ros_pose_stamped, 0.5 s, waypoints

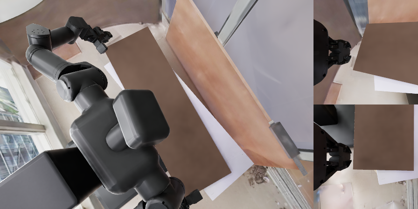R -1 -382 75, 14 0 -99, -14 -99 -2, 0. L 236 634 72, 45 7 -89, -89 4 -45, 0. Camera 92 -62 1325, 10 13 -99, 79 -61 0
right_pose: {position: {x: -0.0011, y: -0.3821, z: 0.0750}, orientation: {x: -0.995, y: 0.068, z: -0.069, w: 0.005}}
right_gripper: {position: 0.0000}
left_pose: {position: {x: 0.2362, y: 0.6341, z: 0.0721}, orientation: {x: -0.679, y: 0.697, z: -0.136, w: 0.188}}
left_gripper: {position: 0.0000}

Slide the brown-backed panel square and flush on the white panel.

right_pose: {position: {x: -0.0163, y: -0.3815, z: 0.0470}, orientation: {x: -0.996, y: 0.081, z: -0.035, w: 0.000}}
left_pose: {position: {x: 0.2335, y: 0.6454, z: 0.0467}, orientation: {x: -0.644, y: 0.727, z: -0.122, w: 0.206}}
